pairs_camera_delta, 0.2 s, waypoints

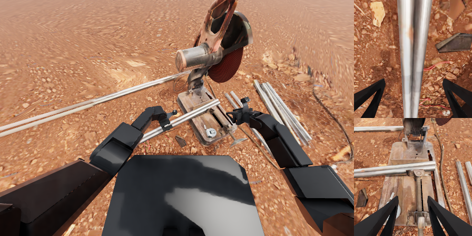R 325 -33 594, -33 -29 90, 91 -36 21, 50. L -83 43 728, 11 44 89, 46 77 -44, 99. Base. Camera 787, 0 -49 -87

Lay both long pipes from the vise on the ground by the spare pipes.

R: grip=+1 | L: position x=+0 y=+0 z=+0 rotation rx=-0.1 ry=+0.0 rz=+0.0 grip=-1 | base forward=+8 left=+0 turn_left=-1.1
